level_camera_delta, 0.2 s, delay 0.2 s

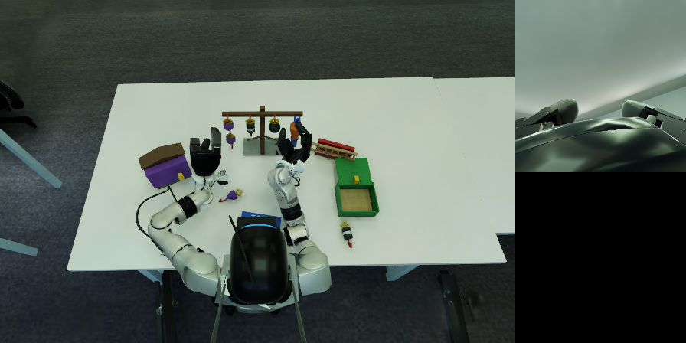R 86 727 538, -18 -72 67, 86 21 46, 42, tips -30 62 129, -31 112 124, -56 44 53. L -153 758 538, 8 14 99, 49 -87 8, 47, tips 27 55 123, 31 114 125, 53 41 49. Camera 995, -2 88 48, 100 2 0

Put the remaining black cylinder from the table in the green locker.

R551529500501489497497t500500500i500500500 L500500500499500499497t500500500
